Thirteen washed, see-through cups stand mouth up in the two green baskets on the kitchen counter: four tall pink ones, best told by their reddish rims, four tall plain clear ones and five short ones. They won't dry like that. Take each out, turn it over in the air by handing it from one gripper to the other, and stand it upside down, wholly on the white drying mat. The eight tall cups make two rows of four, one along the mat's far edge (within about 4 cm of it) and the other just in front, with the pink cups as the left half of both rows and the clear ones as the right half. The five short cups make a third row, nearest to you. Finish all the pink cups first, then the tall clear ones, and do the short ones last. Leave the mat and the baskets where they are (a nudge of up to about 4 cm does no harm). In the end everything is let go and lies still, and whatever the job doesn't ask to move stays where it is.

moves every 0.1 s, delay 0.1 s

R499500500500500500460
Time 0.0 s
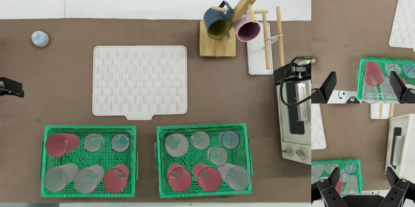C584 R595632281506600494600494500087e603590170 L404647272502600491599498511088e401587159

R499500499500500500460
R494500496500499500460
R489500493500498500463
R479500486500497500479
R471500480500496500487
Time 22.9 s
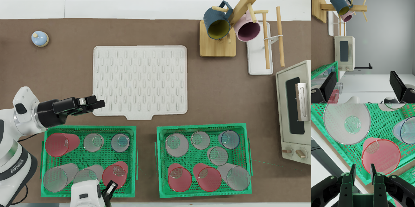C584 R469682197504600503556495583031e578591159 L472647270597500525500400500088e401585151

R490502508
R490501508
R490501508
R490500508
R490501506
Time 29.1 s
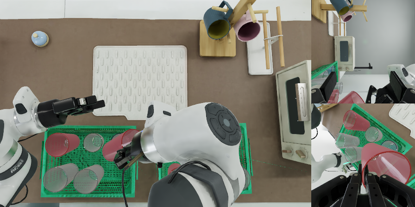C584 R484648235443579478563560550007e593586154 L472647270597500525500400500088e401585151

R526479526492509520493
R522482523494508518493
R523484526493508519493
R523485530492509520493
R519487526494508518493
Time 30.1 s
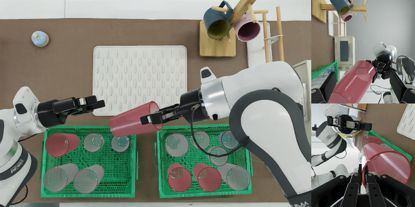C584 R499640257414546478541588522007e597587162 L472647270597500525500400500088e401585151

R516491526494509518493
R514492525494509518493
R511491523495509518493
R509491520495509517493
R506492517496508516493
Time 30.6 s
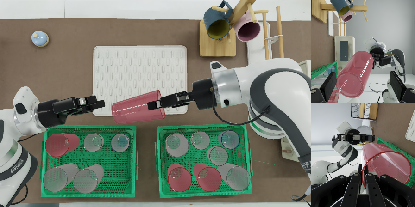C584 R503639266406527481526596509007e598589168 L472647270597500525500400500088e401585151

R503492515497508514493
R502492513498508513493
R502492510499507511493
R501492508500506510493
R500492507500506509493
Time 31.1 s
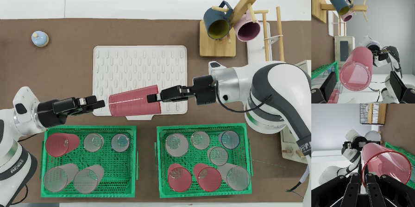C584 R502639270402516485516599502007e598591171 L472647270597500525500400501088e401585151

R499492507500506509493
R499493506500505508493
R500494505501505506493
R502494504502505506493
R503493504502505505493
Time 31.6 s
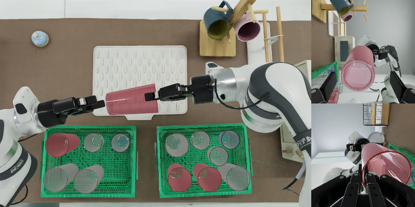C584 R500639271402512486512599499007e597591173 L472647270597500525500400501088e401585151

R503493504502505505493
R504493504502505505493
R504493504502505505493
R504493504502505505493
R504493504502505505493
R504494504502505505493
R504495503502504503493
R504497501501503502493
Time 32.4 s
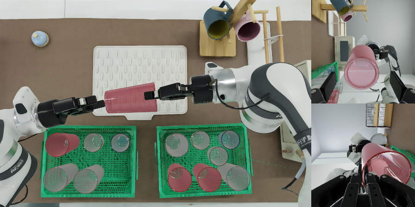C584 R500638272401508488509600500007e597591173 L472647270597500525500400501088e401585151

R504496501501503501493
R504496501
R504496501
R504496501
R504496501
R503497500
R503497499
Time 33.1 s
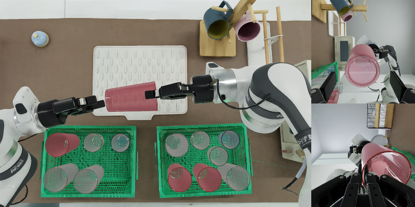C584 R501638273401507489507600500007e597591173 L472647270597500525500400501088e401585151

R501498498
R501498498
R500499498
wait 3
R501498499
R501498499
hold
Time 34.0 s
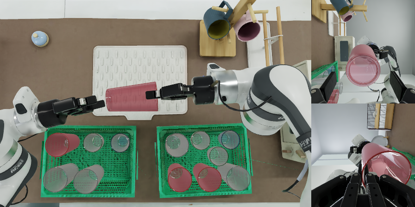C584 R501638272401507490507600500007e598591171 L472647270597500525500400501088e401585151

hold
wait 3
L511499502500501501500
L522499504
L531499505
L536501508
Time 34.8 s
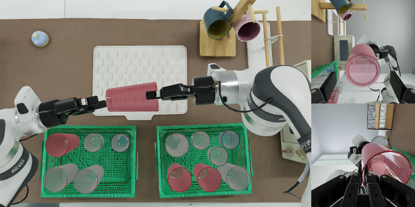C584 R501637272401507491507600501007e598590171 L474646270597501524500400500088e402585151

L531502510
L524502512
L514503511499497499460
L507502511499497499460
L504502510500497499460
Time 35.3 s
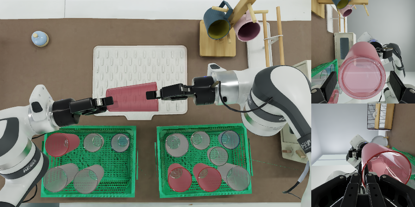C584 R501637272401507491507600501007e598590171 L482646270598503522503400500078e403585152

L503501509500497499460
L502500509500497499460
L502500508500497499460
R500500500500499500525 L501500508500497499460
R501500500500499500525 L500500508500497499490
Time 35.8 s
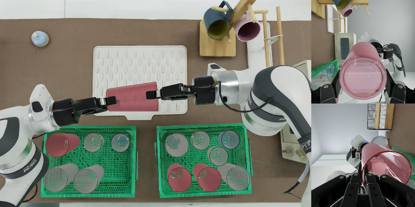C584 R501637272401507491507600501007e598590171 L482646270598503522503400500068e403585152

R505500500500499500525 L497500508500497499490
R509500501500499500512 L495500507500497498490
R523499502 L494500507
R536499501 L494500506
R545499499500498498500 L496500506500498503490
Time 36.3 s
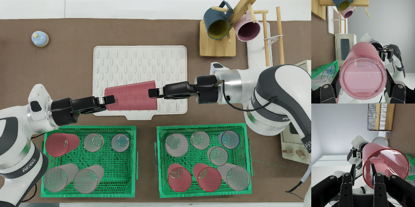C584 R504636274401507492507600501031e599590170 L481646271597503523503400500068e403585152

R550501497501497495500 L497501506499499508490
R544503489503495487500 L495501512498499517490
R538504482505493481500 L493498518498498522490
R525504470505492475500 L491493528499498525490
R517502462505492473500 L489492534500498526490
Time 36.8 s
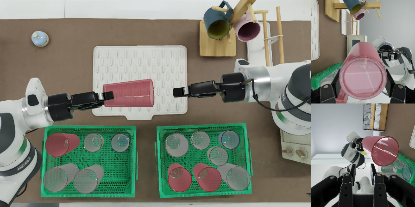C584 R520636273402516490516599506031e602589166 L478649274595521522520402503068e403585152

R509504455506493472500 L487494540500498526490
R504508452506494471500 L486497545499498525490
R501511463505497478500 L492501538499499517490
R501515463505497478500 L493506541499499517490
R503520461505497477500 L492512544499500519490
